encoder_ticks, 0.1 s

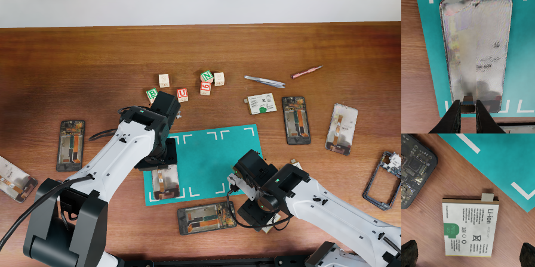R joints 39 78 41 -52 0 -4, 154 -122 60, 0 0 -100, 70 -72 0, 82. L joints -24 98 66 -59 -1 -28, 266 136 81, -4 1 -100, 9 -100 -1, 11. Camera 37 46 907, 35 -3 -94, -3 -100 1
2494,2935,2515,1452,2053,1998,82,1778,3164,2795,1375,2042,1725,11

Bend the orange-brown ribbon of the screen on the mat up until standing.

2494,2935,2515,1452,2053,1998,81,1764,3126,2784,1358,2044,1701,7
